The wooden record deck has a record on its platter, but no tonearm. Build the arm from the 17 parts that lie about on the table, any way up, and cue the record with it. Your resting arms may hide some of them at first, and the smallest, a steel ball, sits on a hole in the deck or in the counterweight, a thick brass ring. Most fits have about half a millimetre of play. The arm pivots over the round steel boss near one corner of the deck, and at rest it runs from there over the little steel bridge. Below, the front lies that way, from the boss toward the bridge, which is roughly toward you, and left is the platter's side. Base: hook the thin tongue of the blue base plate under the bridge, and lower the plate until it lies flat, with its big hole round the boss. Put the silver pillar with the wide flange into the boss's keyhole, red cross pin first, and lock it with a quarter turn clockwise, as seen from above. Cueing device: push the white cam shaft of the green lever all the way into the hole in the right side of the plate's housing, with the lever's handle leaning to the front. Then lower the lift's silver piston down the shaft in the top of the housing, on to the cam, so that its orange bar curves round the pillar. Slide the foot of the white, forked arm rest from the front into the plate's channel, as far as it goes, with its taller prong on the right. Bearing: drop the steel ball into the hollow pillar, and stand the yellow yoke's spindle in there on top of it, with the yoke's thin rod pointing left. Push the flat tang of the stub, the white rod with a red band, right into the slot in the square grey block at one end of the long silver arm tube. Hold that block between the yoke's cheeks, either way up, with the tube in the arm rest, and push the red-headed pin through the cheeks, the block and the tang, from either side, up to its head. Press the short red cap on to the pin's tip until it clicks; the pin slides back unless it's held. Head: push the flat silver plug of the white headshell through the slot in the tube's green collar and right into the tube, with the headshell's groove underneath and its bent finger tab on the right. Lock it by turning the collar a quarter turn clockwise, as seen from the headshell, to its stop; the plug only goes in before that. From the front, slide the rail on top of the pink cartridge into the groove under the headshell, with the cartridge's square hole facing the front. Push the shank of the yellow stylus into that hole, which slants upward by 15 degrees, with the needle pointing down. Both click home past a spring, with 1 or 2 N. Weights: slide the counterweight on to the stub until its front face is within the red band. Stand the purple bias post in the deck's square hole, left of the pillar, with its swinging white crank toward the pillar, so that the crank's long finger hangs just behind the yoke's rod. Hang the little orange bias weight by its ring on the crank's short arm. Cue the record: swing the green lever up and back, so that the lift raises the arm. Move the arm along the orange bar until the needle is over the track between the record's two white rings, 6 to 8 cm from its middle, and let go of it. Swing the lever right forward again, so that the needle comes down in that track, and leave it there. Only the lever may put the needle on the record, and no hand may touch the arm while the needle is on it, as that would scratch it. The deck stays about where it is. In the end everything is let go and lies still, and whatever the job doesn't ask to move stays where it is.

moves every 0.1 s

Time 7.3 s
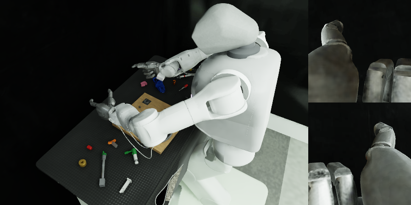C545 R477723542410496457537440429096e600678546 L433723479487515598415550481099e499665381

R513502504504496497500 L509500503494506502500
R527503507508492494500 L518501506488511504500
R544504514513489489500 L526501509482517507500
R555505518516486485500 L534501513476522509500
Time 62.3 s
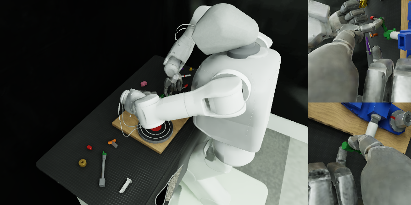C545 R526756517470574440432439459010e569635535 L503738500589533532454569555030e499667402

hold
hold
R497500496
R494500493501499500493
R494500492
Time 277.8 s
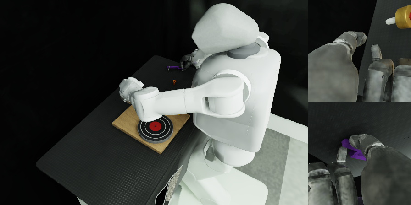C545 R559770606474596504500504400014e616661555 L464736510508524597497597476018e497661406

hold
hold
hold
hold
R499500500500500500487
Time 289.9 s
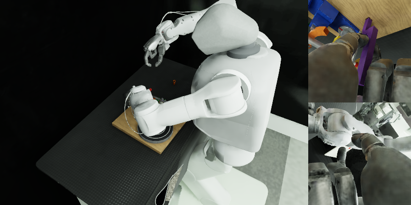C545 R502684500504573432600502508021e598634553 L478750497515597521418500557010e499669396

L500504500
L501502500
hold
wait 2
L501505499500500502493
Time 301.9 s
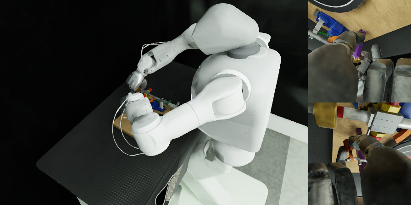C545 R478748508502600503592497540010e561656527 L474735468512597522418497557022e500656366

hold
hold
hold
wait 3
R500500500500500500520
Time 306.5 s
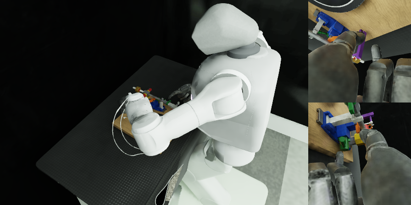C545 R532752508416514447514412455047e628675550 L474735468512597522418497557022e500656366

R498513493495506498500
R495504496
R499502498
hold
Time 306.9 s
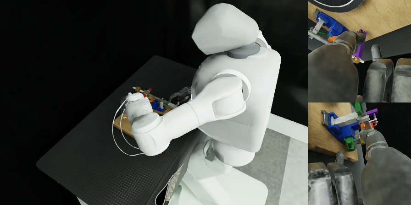C545 R531754507414513450511410457047e626678548 L474735468512597522418497557022e500656366

hold
hold
R492501496
R484502491
R484502490
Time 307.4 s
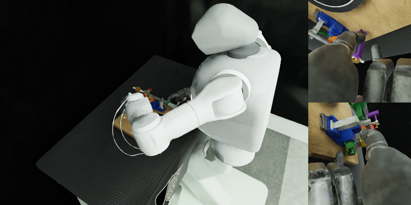C545 R528755505414513450511410457047e624680548 L474735468512597522418497557022e500656366

R488502492
R492496496
R495491499
R497490501
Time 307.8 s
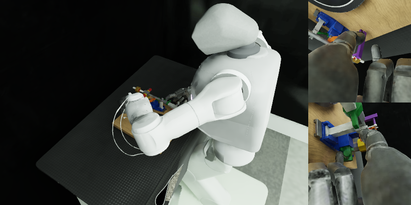C545 R524753503414513450511410457047e622680547 L474735468512597522418497557022e500656366

R498490501e507498501
R497489502e506498501
R498491503
R496490504
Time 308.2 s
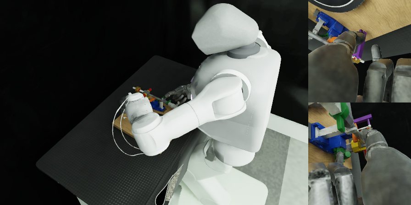C545 R523749504414513450511410457047e623679548 L474735468512597522418497557022e500656366

R495491504
R493492504
R493493505
R492493505
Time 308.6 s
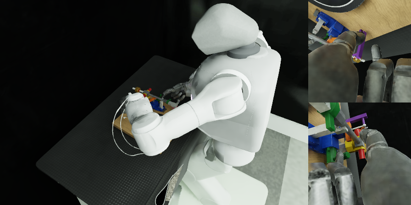C545 R520745506414513450511410457047e623677549 L474735468512597522418497557022e500656366

R492494505
R492495505
R491496506
R491498505
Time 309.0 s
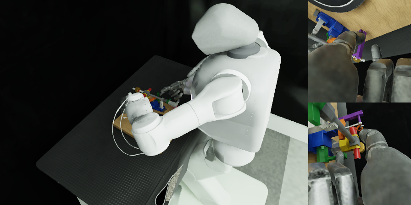C545 R516743509414513450511410457047e621677549 L474735468512597522418497557022e500656366

R493499504
R494499503
R495500503
R495500503
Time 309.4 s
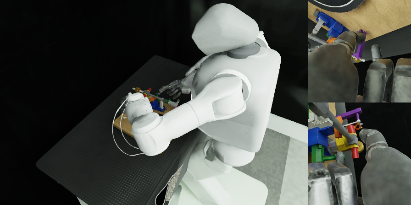C545 R514743510414513450511410457047e620677549 L474735468512597522418497557022e500656366

R495500503
R499499501
R503498499
R503499499
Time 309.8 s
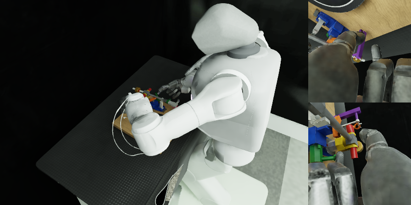C545 R513742510414513450511410457047e620676550 L474735468512597522418497557022e500656366

hold
hold
hold
R508499505
R517497510
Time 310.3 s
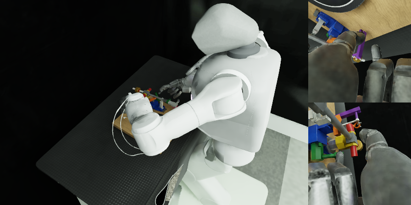C545 R516742512414513450511410457047e623675550 L474735468512597522418497557022e500656366

R524491518501499500500
R527485523
R530480528
R532476531
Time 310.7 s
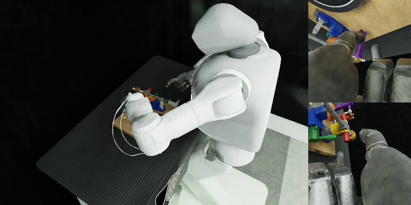C545 R528734521415513449512411457047e635666552 L474735468512597522418497557022e500656366

R525481525
R518487519500502500500
R508493508
R502498502
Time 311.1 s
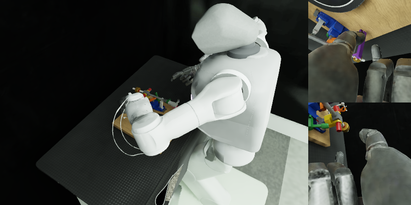C545 R534730527414513450511411457047e644659551 L474735468512597522418497557022e500655366

hold
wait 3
L512499504498507502506
L523498508496513504506
L537496513494521507500
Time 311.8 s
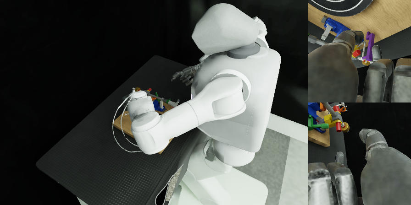C545 R534730527414513450511411457047e644659551 L482734470510598516427496568027e499655368

L548496516493527509500
L554495519492531509500
L558494520491533510500
L559494520492533511500
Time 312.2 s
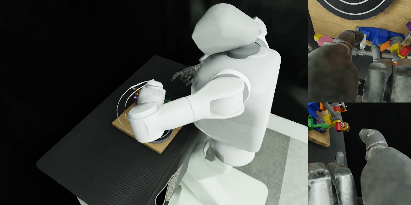C545 R534730527414513450511411457047e644659551 L506732478499600501467498595027e495652379

L559495520492533511500
L558494520491533511500
L559494521491534510500
L554495519492531509500
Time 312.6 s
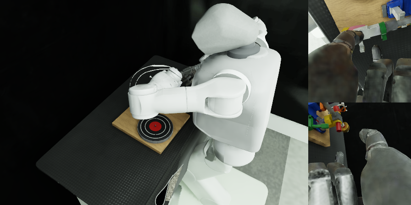C545 R534730527414513450511411457047e644659551 L531730486482598493516510598027e493649400

L548495516493527509500
L527503509496516506500
L510510504499507502500
L502507501e502496508
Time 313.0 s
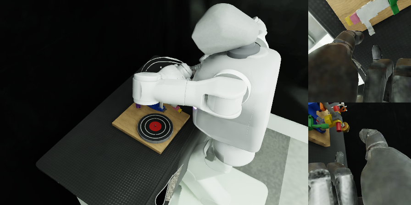C545 R534730527414513450511411457047e644659551 L541731490473596493535517592027e496647413

L501502500e501494505
hold
hold
hold
L498509500498500502500
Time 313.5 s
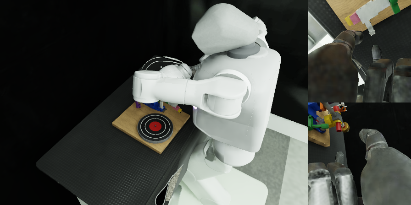C545 R534730527414513450511411457047e644659551 L541733490473596492535518592027e496646415

L495518499497500503500
L496517498
L497513498
L495507494
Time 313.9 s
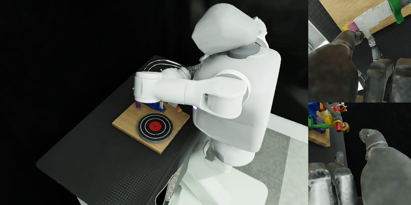C545 R534730527414513450511411457048e644659551 L539739489471595490535520591027e497648416

L493502489e497490495
L492500486e497487494
L493500487
L493500486
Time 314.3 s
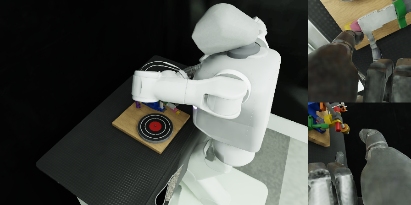C545 R534730527414513450511411457048e644659551 L536739483471595490535520591027e495644413

L492500486
L491500487
L491500487e498488492
L491500487e498486494
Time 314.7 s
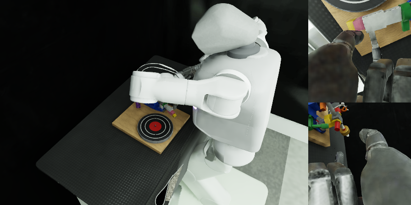C545 R534730527414513450511411457048e644659551 L533739477471595490535520591027e494641408

L490499488
L490499488
L490500488
L492500491
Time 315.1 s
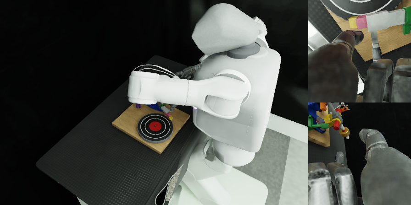C545 R534730527414513450511411457048e644659551 L529739472471595490535520591027e493638404

L493500493e500490499
L494500494e501488501
L494499495
L495500495
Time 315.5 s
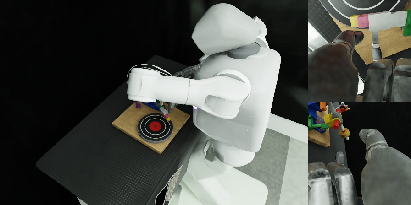C545 R534730527414513450511411457048e644659551 L526739470471595490535520591027e493635403

L495500495
L499500497
L503500500e501494507
L502500501e501494508
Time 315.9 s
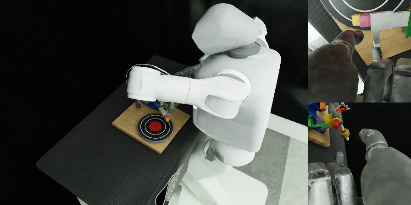C545 R534730527414513450511411457048e644659551 L526739469471595490535520591027e493633403

hold
hold
hold
L502493501
L504486502
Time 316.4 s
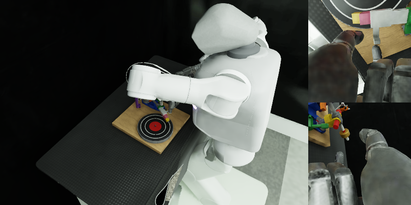C545 R534730527414513450511411457048e644659551 L527737469471595490535520591027e493632403

L504484502
L504485501
L502492500
hold
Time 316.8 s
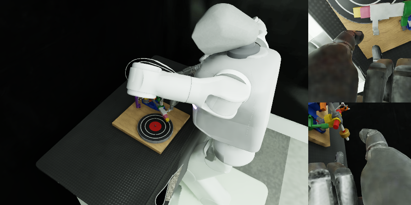C545 R534730527414513450511411457048e644659551 L528732470471595490535520591027e494629402

hold
hold
R491507498503497499481 L491499501503494495500
R483514496506494499481 L482498502506489491500
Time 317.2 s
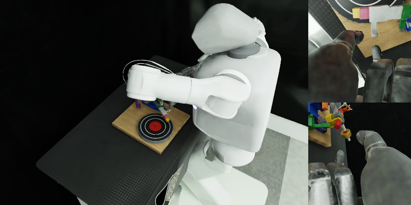C545 R532732527416515448512412454034e641661551 L526732470476597492531515594027e493630398

R473522492509491499494 L470497502510481485500
R466528491512489499500 L462497503513475480500
R465527489512490499500 L456496503514472478500
R466526489511492499500 L456496503514471477500
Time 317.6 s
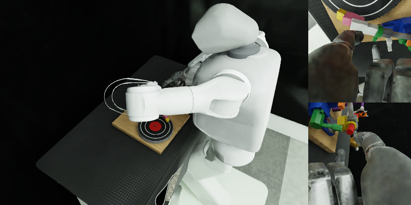C545 R518743524424527441518421442029e626669552 L509730472507599508494492600027e493637381

R474518489506495500500 L454496503514471477500
R482509488 L455496503515471476500
R492504494 L455496503515471476500
R498501498 L455497503515472477500
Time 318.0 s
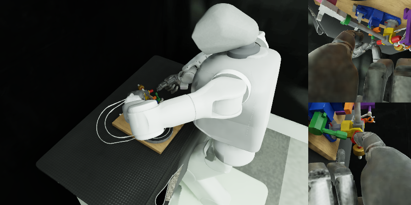C545 R512747521426529439520422440029e618673551 L491728474530589535453482586027e496645373

L455496503514472477500
L455496503514471476500
L455497504515471477500
L456497504515472477500
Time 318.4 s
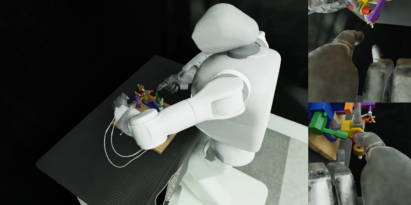C545 R512747521426529439519422440029e618673551 L468726476534561572412493548027e498656371

L456497503514472477500
L456497503514471477500
L455497504515471476500
L456497504515472476500
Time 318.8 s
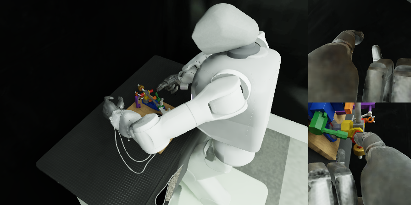C545 R512747521426529439519422440029e618673551 L450724477517536592402518511027e500664373

L460498503513475479500
L463498503512476480500
L474499503509482485500
L483500503506489490500
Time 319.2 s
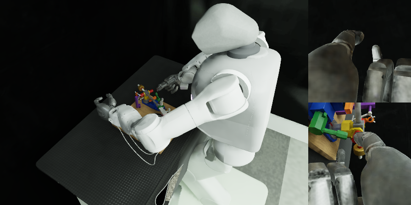C545 R512747521426529439519422440029e618673551 L434723478490516598414547483027e501670378

L491500501503495495500
hold
hold
hold
R494503495
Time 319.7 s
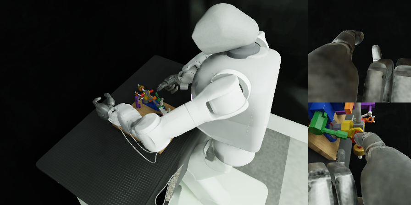C545 R512748520426529439519423440029e617673551 L433723478488515598415550482027e501671379

R487506489
R487505488
R489504490
R497499492
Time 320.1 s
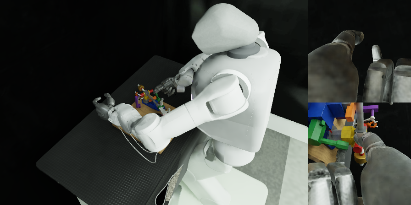C545 R507749516426528439520423440029e613676550 L433723478488515598415550482027e501671379

R505495493
R508494495
R508494495
R508495495
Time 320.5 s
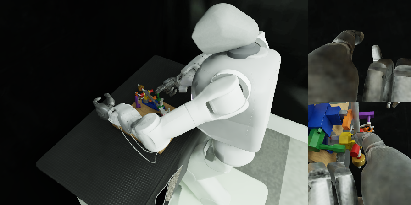C545 R510747513426528439519422440029e615675550 L433723478488515598415550482027e501671379

R508496495
R508497494
R509498494
R510500494
